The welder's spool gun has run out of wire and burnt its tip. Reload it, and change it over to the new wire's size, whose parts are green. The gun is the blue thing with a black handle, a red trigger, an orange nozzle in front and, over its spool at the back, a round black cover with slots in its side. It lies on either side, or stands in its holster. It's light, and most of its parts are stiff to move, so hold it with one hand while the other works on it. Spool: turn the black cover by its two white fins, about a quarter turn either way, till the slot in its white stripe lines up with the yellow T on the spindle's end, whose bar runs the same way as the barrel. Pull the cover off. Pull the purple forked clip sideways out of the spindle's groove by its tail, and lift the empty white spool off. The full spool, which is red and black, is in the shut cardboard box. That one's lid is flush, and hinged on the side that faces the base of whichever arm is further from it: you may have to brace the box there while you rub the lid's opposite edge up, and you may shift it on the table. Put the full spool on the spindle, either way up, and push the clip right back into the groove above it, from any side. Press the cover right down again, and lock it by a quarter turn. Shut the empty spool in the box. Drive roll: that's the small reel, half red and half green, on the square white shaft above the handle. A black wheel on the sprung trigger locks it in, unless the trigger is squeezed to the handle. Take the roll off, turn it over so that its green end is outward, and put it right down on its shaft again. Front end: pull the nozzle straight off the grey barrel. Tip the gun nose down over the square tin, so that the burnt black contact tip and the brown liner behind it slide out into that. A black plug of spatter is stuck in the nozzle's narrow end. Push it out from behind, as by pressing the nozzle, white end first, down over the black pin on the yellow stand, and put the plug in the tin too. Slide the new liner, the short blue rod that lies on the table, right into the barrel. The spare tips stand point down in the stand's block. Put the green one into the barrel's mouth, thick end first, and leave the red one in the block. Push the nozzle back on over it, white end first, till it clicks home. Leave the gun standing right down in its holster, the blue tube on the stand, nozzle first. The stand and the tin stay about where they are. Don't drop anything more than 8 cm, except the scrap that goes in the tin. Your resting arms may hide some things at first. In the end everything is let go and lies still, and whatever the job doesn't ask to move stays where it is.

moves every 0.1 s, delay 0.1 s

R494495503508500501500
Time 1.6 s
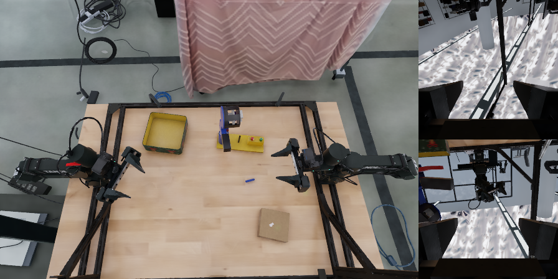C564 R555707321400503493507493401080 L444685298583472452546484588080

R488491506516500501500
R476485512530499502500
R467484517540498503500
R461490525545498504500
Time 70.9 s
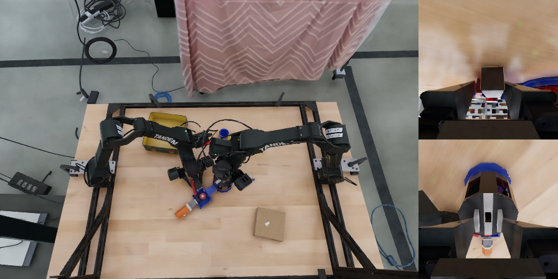C564 R512734319472593478561499421034 L485752316526570433593501536040

R499511500
R500511501
R500507500
R500503500
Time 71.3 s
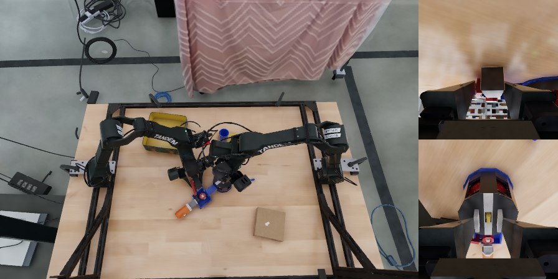C564 R512738319472593478561500421034 L485752316526570433593501536040

hold
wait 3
R500501500500510499490
R500501500500519500490
R500500501499532500490
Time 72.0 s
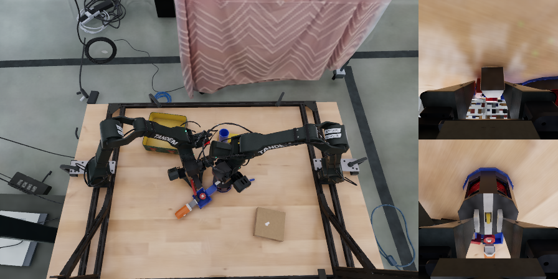C564 R512738319470593480555500416033 L485752316526570433593501536040

R500500501498540500490
R500500501498547500490
R500500502499550500490
R501500501498551499490
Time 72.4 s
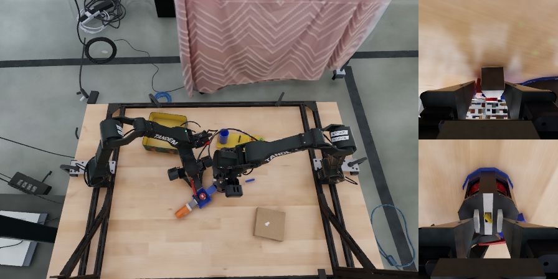C564 R512738319464593499501499400033 L485752316526570433593501536040

R501499502498551500490
R501499502499544500490
R500498502499538500490
R500498500499529500490
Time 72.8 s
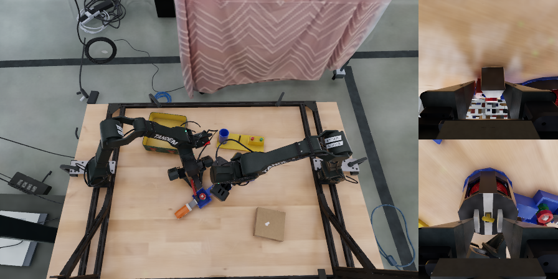C564 R512738319472594521439499421033 L485752316526570433593501536040

R500499500499523501490
R500499501500512501490
R500499501500504500490
R500498500500500500517
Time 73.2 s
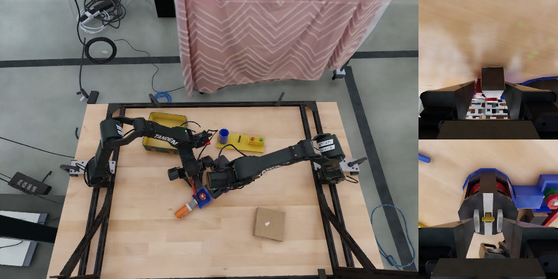C564 R512738319478594527420499439033 L485752316526570433593501536040

R500499500500500500517
R500499500500500500515
hold
hold
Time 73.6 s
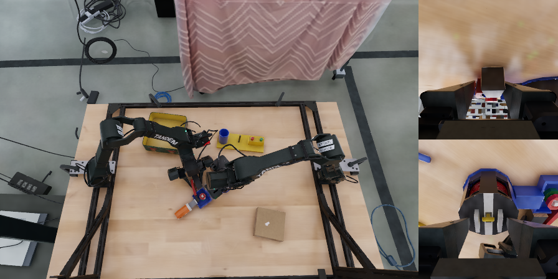C564 R513738320479594527421500439048 L485752316526570433593501536040

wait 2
R502487500 L499489500
R504475500 L499478501
R502455499500497502495 L500471499500490499490
R501443499501495503495 L500469497499480499490
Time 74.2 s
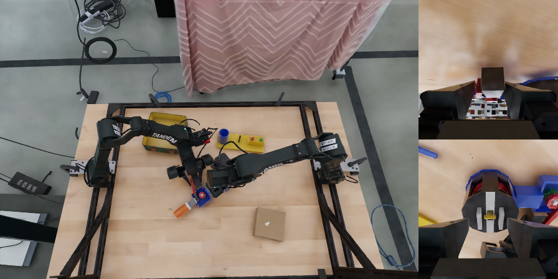C564 R513731320478594527421499439048 L485747316527570434592501538040

R482442497504484512491 L500481496498467499490
R468449496507474518493 L500492496499460499490
R463477497513469522491 L500498495499456500490
R467501497516468525494 L499498496499455500490
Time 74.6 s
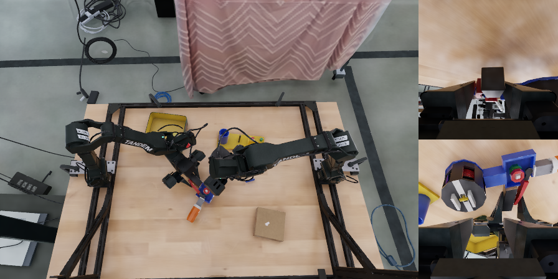C564 R505710318454586524441491420038 L485741315554570454565501576040

R478531499517474522494 L498497497499456499490
R487545501517480519500 L497498497499456499490
R495539501511489513500 L498497497499461498490
R498528500506493507500 L498498497499465499490
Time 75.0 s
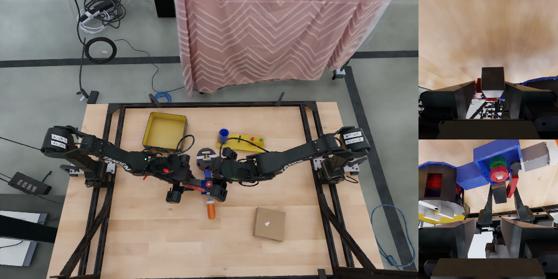C564 R496722318425563518473496404032 L484741313570571493510500600040

R499511500502497503500 L499497498499473499490
R499505499 L499498498500479499490
L501498500500489499490
L500499500500497500490
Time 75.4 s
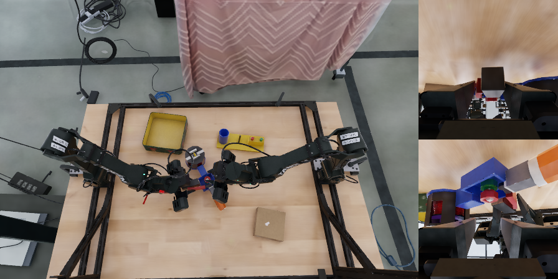C564 R496727318422560517478499402032 L483741312569570519475499597040

hold
L501498499
L502498499
L501498499
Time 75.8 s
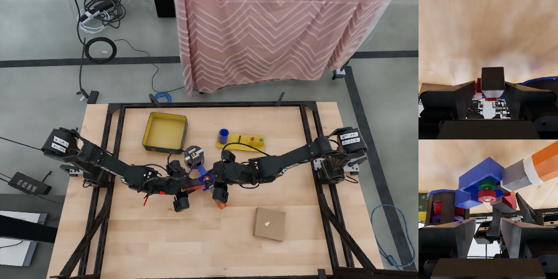C564 R496727318422560517478499403032 L483741313568570519474499597040

L501498499
hold
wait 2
R500508501501500501500
R499517500
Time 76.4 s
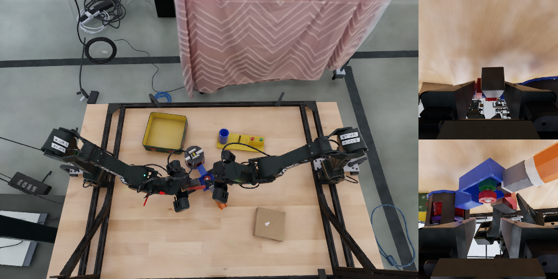C564 R496728318422560517478498403032 L483740312569570519474499597040

R499521501501500502500
R499520500
R500512500501500501468
R501504500501500500468
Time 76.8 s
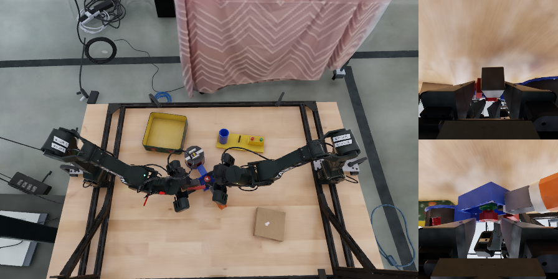C564 R496735318420558518477499403028 L483740312569570519474499597040

R500500500500499500477
R501501501500500500477
R500492500500500500477
R501484500
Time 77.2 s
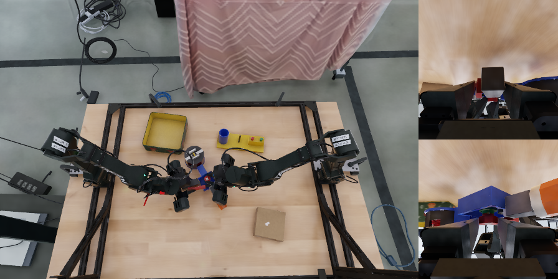C564 R496735318420558518478499402023 L483740312569570519474499597040

R501480500
R501480499
R500490500
R500496500
